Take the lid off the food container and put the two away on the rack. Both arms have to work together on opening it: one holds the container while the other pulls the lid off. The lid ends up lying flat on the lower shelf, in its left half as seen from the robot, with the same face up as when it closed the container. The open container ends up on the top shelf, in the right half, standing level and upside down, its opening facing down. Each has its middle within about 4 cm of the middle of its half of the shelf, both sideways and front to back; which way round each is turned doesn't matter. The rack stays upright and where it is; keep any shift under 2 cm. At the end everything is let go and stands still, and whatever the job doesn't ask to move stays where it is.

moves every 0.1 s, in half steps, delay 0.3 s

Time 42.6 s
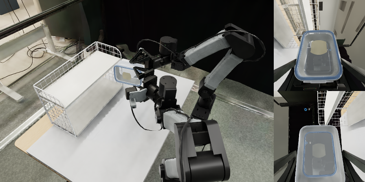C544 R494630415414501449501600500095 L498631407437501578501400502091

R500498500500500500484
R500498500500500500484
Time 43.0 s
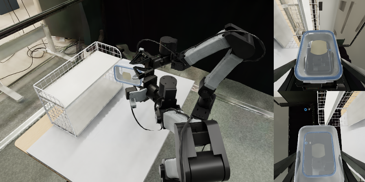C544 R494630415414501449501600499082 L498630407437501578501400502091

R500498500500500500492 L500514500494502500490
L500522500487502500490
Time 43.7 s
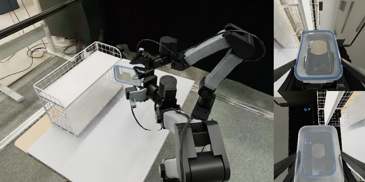C544 R494630415414501449502600498082 L498630407437502578500400503091

R498506506509500503490 L491524467439508523490
R497512509511502504490 L481528457444504525490
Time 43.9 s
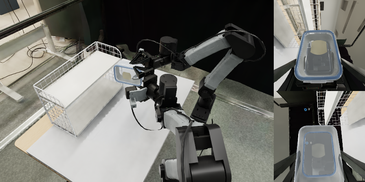C544 R494629414414500449503600495082 L498629406437505578499400506091

R496516511513504505490 L473526446451500525490
R495518513514506503490 L466528445457494525490
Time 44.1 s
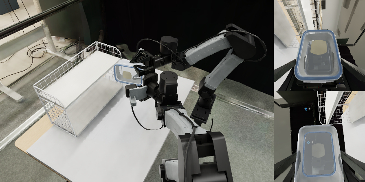C544 R495628413415499447503600493082 L498627405440509579499401511091

R493520519514508503490 L460528445462488524490
R493520521505508498490 L464526459473486516490
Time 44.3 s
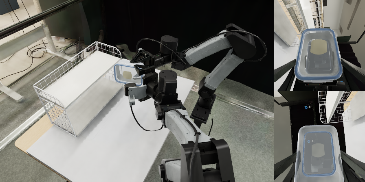C544 R495627412417498445503600493082 L499627403443512581501401515091

R492516516499508496490 L482528479480492508490
R494516511496506494490 L491528488486496503490
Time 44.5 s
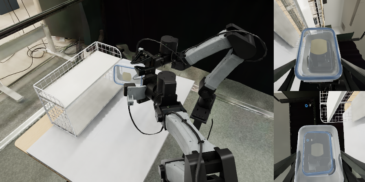C544 R495628412416499445499600500082 L496626399440514579508403523091

R495512507494504494490 L491524490489496500490
R497510503496502494490 L493522491491496501490
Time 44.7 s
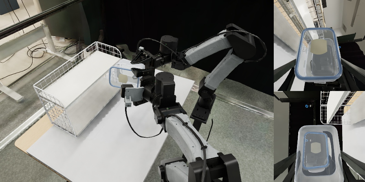C544 R495628413416499446498600502082 L495627398439515578510404526091

R499506502495502496490 L493522491491496501490
R500504500 L494520492494496500490
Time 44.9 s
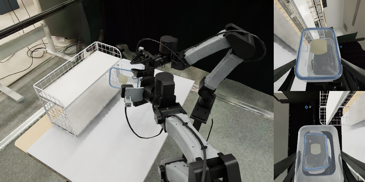C544 R494629414415500447499600502082 L495627398439515578511404527091

L494516492494496500490
L496514494
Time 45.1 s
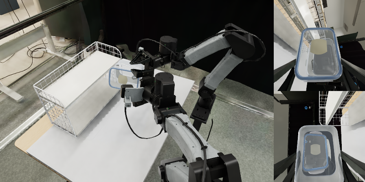C544 R494629414415500448500600501082 L494628397438516577511405528091

L497506497
hold
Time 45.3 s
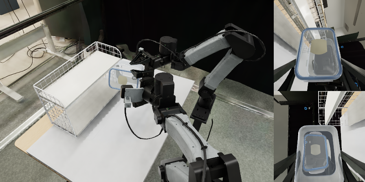C544 R494630414414501449501600500082 L494629397438517576510405530091

hold
hold
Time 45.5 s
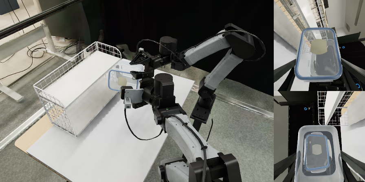C544 R494630414414501449501600500082 L494630396437518576510406531091

hold
R501514498502498494490 L501512503488508510490
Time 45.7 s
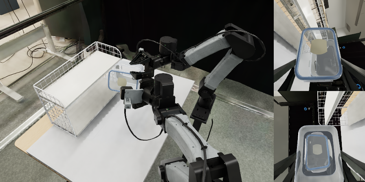C544 R494630414414501449502600499082 L493630396437518576510406531091

R500530500504500489490 L500524506474516520490
R501550504514502478490 L480548501457520531490
R499564510524502468490 L467564499446522538490
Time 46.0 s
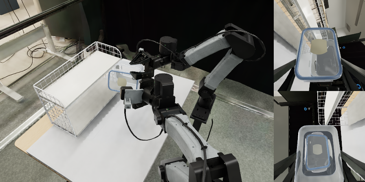C544 R494630414414501449502600499082 L493630396437519575511406532091

R490544522543504464490 L449588494432520542490
R480508531560504468490 L442602496422520544490
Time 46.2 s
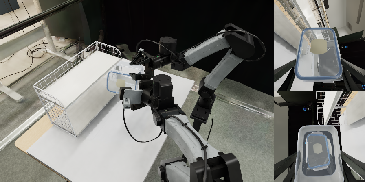C544 R494633415414505449506600500082 L491632395436520574518410540091

R470470542577504470490 L435600498420520546490
R469464544584502466490 L431596497421520548490
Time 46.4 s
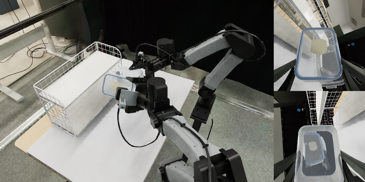C544 R494639415415517450517598505082 L485639392434527571525420554091

R469478544588502457490 L430586500427522550490
R474494542588500449490 L427582502431522550490
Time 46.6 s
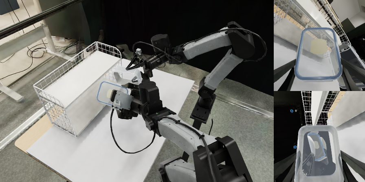C544 R490634420414528457521596521082 L479649390433538564532438571091

R477508545590502445490 L429578509438522542490
R482506551590502445490 L431576514447520534490
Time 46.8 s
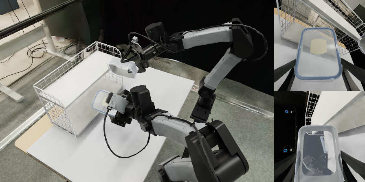C544 R484627424415540467526588539082 L473659387431546556539459582091

R482508555590502445490 L431560526463516525490
R482506562590502445490 L426540539480512520490
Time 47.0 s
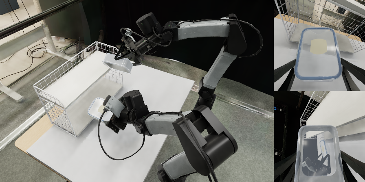C544 R479625427420555478536575556082 L468669386430552549546480586091

R475504559586502450490 L417510560496508518490
R468498554582500455490 L410490572507506515490
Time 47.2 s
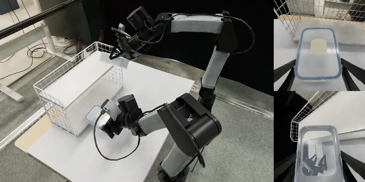C544 R475624430426567491543558569082 L465680384431558543550495586091

R461498543570500465490 L412488575512506513490
R456498535558498474490 L417496570512506508490
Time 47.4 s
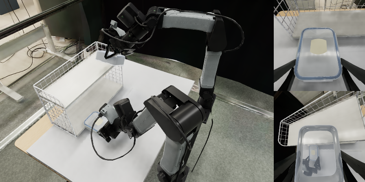C544 R470623434433574506549538578082 L460685385431561539551502586091

R463512531541498481490 L430508564509506503490
R468522529529498485490 L439516559507506498490
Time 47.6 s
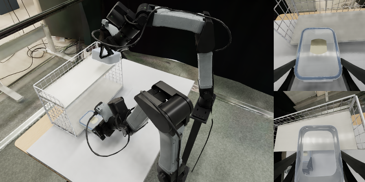C544 R464622437438576519551521584082 L453685389429559539551504586091

R480532525519498488490 L451518553505506493490
R484532522512498490490 L461522543500504487490
